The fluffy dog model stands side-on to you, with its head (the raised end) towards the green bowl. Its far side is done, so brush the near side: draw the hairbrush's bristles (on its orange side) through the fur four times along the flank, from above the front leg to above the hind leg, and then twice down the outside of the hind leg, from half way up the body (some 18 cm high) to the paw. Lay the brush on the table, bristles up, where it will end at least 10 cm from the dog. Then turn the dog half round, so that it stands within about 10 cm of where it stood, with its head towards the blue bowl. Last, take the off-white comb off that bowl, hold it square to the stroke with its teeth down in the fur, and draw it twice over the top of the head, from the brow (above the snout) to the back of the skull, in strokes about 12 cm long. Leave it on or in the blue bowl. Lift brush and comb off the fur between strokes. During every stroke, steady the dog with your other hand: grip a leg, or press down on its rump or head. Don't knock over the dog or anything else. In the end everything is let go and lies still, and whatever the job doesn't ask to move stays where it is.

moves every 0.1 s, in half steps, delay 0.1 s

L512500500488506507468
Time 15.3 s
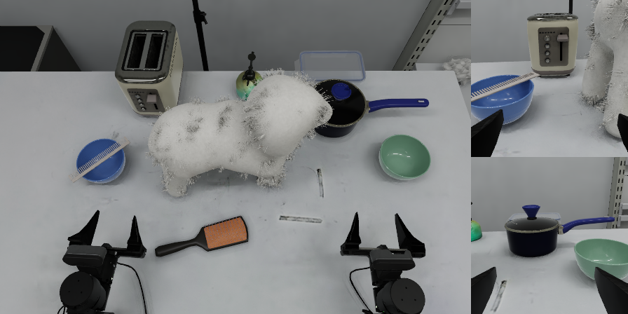C563 R567692309503500600600498497088 L420693311508511599600502492088

L524498497475512513468
L535500495464520522480
L539508494458522527500
L541516493455526530500
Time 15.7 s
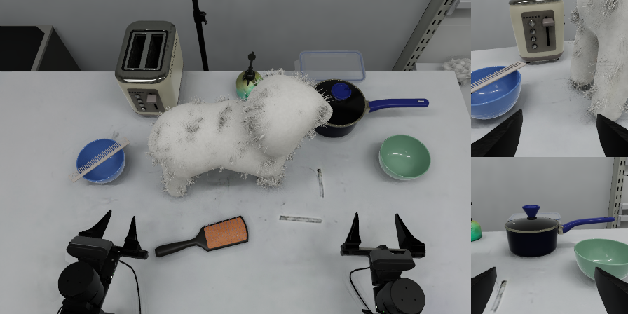C563 R567692309503500600600498497088 L425692311515528595598508482057

L539516490456528532500
L538514488457530534500
L539514487456532532500
L538512486459532533500
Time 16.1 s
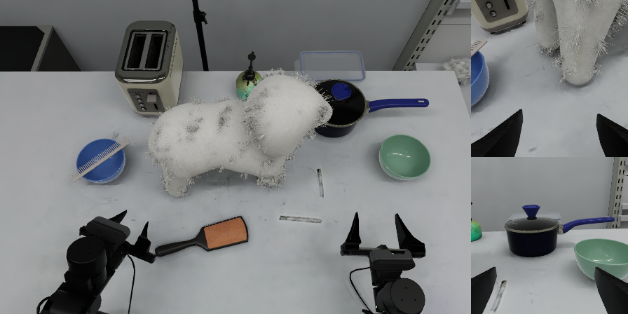C563 R567692309503500600600498497088 L434695309523561576589519458057

L537512484461534532500
L536512482461534532500
L535510480461536532500
L534510479461536532500
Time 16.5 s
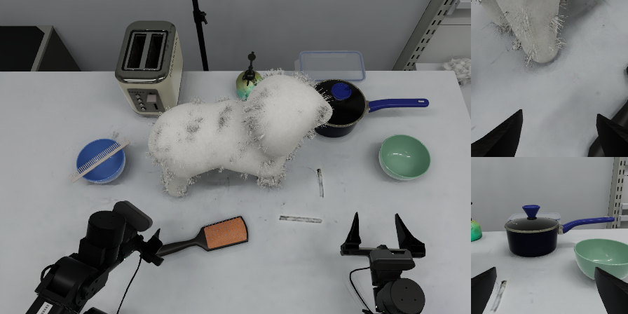C563 R567692309503500600600498497088 L440697307523579556576522438057

L534510479461538532500
L533512477462538531500
L532512475462540531500
L532510475462540531500
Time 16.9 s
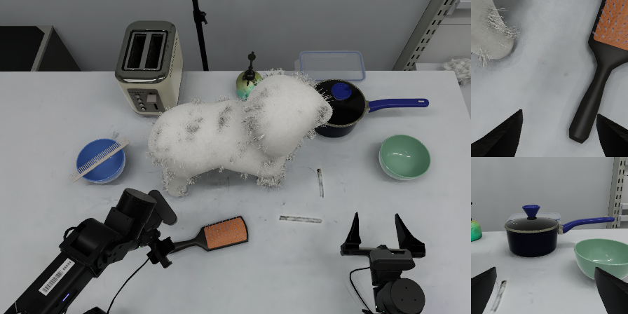C563 R567692309503500600600498497088 L447699303516594530555517418057

L531508474462540531500
L535534476466538528500
L539558480467536526500
L531570490477522517500
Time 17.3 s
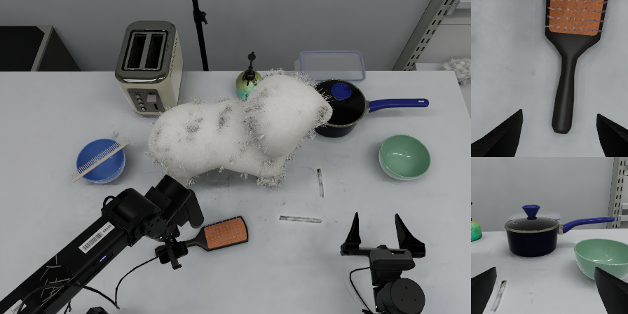C563 R567692309503500600600498497088 L455705299500600503529503404057

L524566497488512507500
L514538500
L507516500
hold
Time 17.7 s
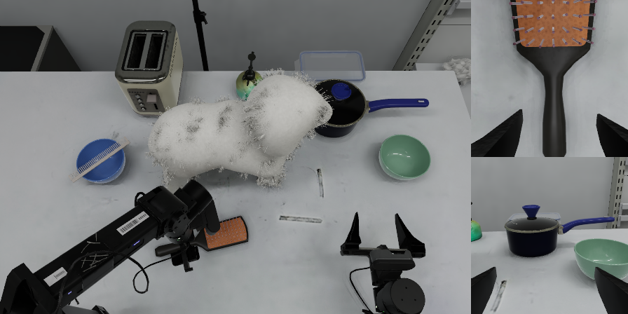C563 R568692309503500600600498497088 L458713299497600499524500403057

hold
hold
hold
L502520499
L501538502
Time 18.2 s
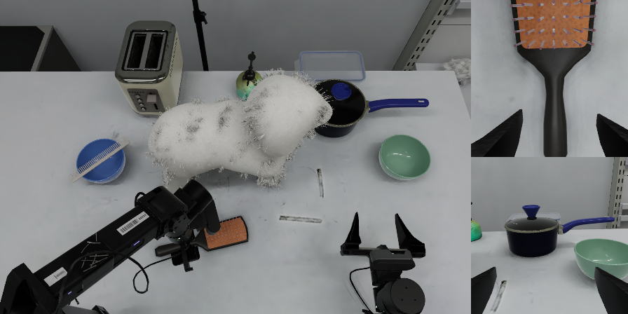C563 R568692309503500600600498497088 L458714298496600499523499403057

L501546502
L502542503
L504532502
L504526502
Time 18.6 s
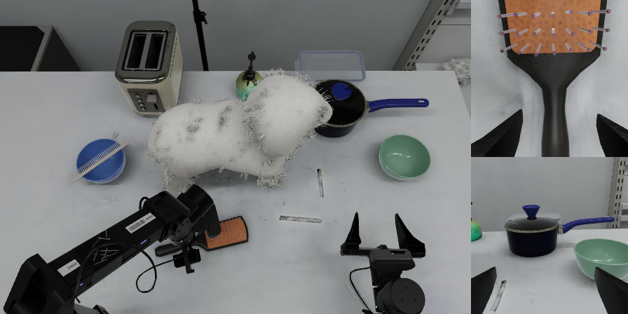C563 R568692309503500600600498497088 L458722298496600498523499403057

L504514502502498499460
L503506501500498500460
L503502501500500500460
L500502500500500500476
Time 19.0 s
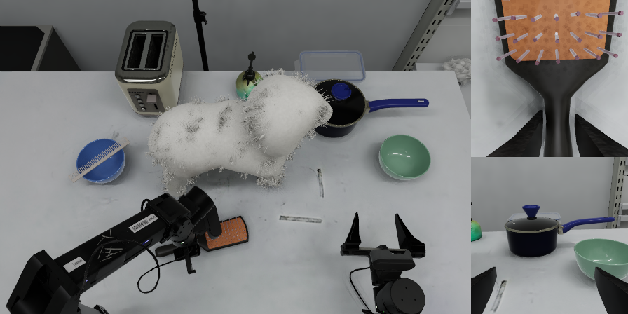C563 R568692309503500600600498497088 L458723299496600499523499403024

L500502500500500500478
L500502500500498500478
L502502499500498500478
R487478501509492506468 L501470494
R476458503515484512468 L501438490499500498490
